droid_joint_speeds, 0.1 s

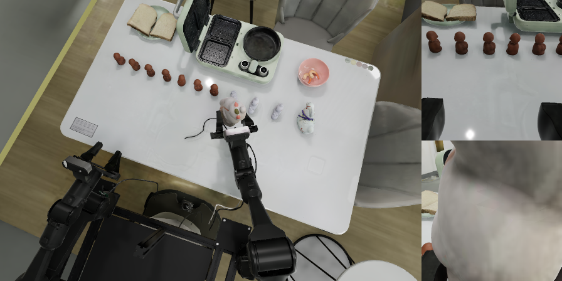R joints 27 101 -50 -5 -44 5, 438 -52 211, 86 51 -8, 51 -86 -2, 61. L joints -4 8 -11 3 25 -5, 181 286 201, 95 -3 -31, -3 -100 0, 56. Camera 177 -74 944, 20 7 -98, 34 -94 0

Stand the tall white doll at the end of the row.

[-0.48, -0.15, -0.07, -0.25, 0.18, 0.23, 0.76, 0.00, 0.00, 0.00, 0.00, 0.00, 0.00, 0.33]
